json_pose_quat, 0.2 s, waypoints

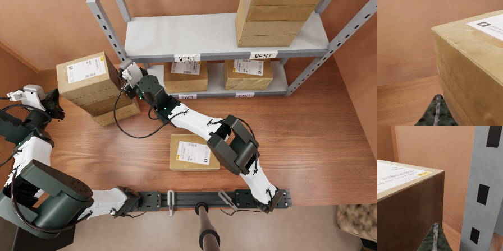R 445 262 262, 67 74 2, 74 -67 2, 0. L 372 488 260, 97 -12 -20, -14 -98 -11, 0. Camera 50 10 786, 33 3 -94, -2 -100 -4
{"right": {"position": [0.445, 0.262, 0.262], "rotation": [0.285, -0.636, -0.289, -0.656], "gripper": 0.000}, "left": {"position": [0.372, 0.488, 0.260], "rotation": [0.002, 0.770, -0.090, 0.631], "gripper": 0.000}}

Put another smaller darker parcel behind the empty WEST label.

{"right": {"position": [0.450, 0.276, 0.265], "rotation": [0.299, -0.630, -0.292, -0.655]}, "left": {"position": [0.388, 0.479, 0.263], "rotation": [0.061, 0.761, -0.090, 0.640]}}
